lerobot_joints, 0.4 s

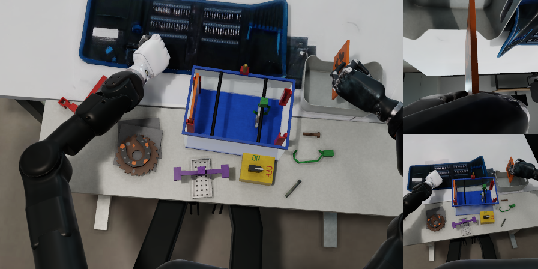R joints -70 -42 72 56 -87 -6 -57, 649 -225 205, 81 18 -56, -18 98 5, 6, tips -33 93 166, -35 127 175, -33 94 115, -52 95 112, -70 99 108. L joints -62 39 -65 30 66 -6 -18, 629 253 72, 40 41 -82, 71 -71 -1, 13, tips 4 94 163, 5 133 174, 14 99 111, 32 102 111, 50 107 111. Camera 145 10 1279, 25 5 -97, 20 -98 0
{"right_j1.pos": -70.3, "right_j2.pos": -42.1, "right_j3.pos": 72.5, "right_j4.pos": 55.8, "right_j5.pos": -86.6, "right_j6.pos": -5.8, "right_j7.pos": -57.0, "right_grip.pos": 7, "right_thumb_x.pos": -32.6, "right_thumb_y.pos": 93.1, "right_thumb_z.pos": 165.7, "right_index_x.pos": -34.9, "right_index_y.pos": 126.5, "right_index_z.pos": 175.1, "right_middle_x.pos": -33.2, "right_middle_y.pos": 93.6, "right_middle_z.pos": 115.2, "right_ring_x.pos": -51.9, "right_ring_y.pos": 94.6, "right_ring_z.pos": 112.5, "right_little_x.pos": -70.2, "right_little_y.pos": 98.5, "right_little_z.pos": 108.4, "left_j1.pos": -62.4, "left_j2.pos": 38.6, "left_j3.pos": -64.8, "left_j4.pos": 30.3, "left_j5.pos": 65.8, "left_j6.pos": -6.4, "left_j7.pos": -18.3, "left_grip.pos": 15, "left_thumb_x.pos": 3.6, "left_thumb_y.pos": 94.0, "left_thumb_z.pos": 162.8, "left_index_x.pos": 5.4, "left_index_y.pos": 133.1, "left_index_z.pos": 174.0, "left_middle_x.pos": 13.6, "left_middle_y.pos": 99.2, "left_middle_z.pos": 111.5, "left_ring_x.pos": 32.1, "left_ring_y.pos": 102.4, "left_ring_z.pos": 110.9, "left_little_x.pos": 49.6, "left_little_y.pos": 107.1, "left_little_z.pos": 110.5}

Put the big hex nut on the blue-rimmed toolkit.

{"right_j1.pos": -70.3, "right_j2.pos": -42.6, "right_j3.pos": 72.3, "right_j4.pos": 54.5, "right_j5.pos": -86.4, "right_j6.pos": -5.6, "right_j7.pos": -55.6, "right_grip.pos": 0, "right_thumb_x.pos": -32.7, "right_thumb_y.pos": 92.6, "right_thumb_z.pos": 165.9, "right_index_x.pos": -35.0, "right_index_y.pos": 126.9, "right_index_z.pos": 175.2, "right_middle_x.pos": -33.2, "right_middle_y.pos": 93.6, "right_middle_z.pos": 115.2, "right_ring_x.pos": -51.9, "right_ring_y.pos": 94.6, "right_ring_z.pos": 112.5, "right_little_x.pos": -70.2, "right_little_y.pos": 98.5, "right_little_z.pos": 108.4, "left_j1.pos": -62.7, "left_j2.pos": 34.3, "left_j3.pos": -66.0, "left_j4.pos": 40.5, "left_j5.pos": 67.1, "left_j6.pos": -7.6, "left_j7.pos": -11.7, "left_grip.pos": 0, "left_thumb_x.pos": 3.6, "left_thumb_y.pos": 94.2, "left_thumb_z.pos": 162.7, "left_index_x.pos": 5.3, "left_index_y.pos": 132.5, "left_index_z.pos": 173.7, "left_middle_x.pos": 13.6, "left_middle_y.pos": 99.2, "left_middle_z.pos": 111.5, "left_ring_x.pos": 32.1, "left_ring_y.pos": 102.4, "left_ring_z.pos": 110.9, "left_little_x.pos": 49.6, "left_little_y.pos": 107.1, "left_little_z.pos": 110.5}
